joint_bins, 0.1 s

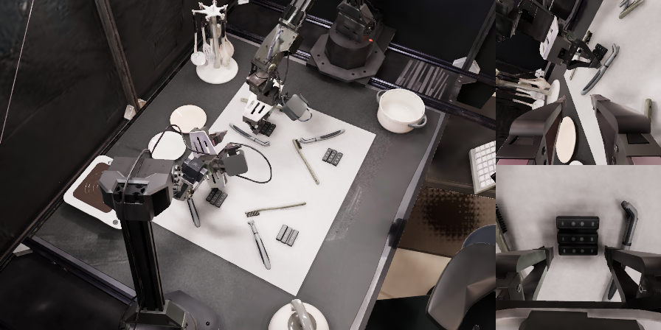R joints -15 14 26 -1 50 -105, 104 -123 16, -1 0 -100, -1 100 0, 53. L joints 25 19 44 30 -47 46, 136 3 76, 6 -93 -36, -48 29 -83, 29. Camera -244 589 989, 27 -49 -83, -88 -48 0

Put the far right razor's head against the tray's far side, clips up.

129 120 132 124 125 128 239 128 128 128 128 128 128 128
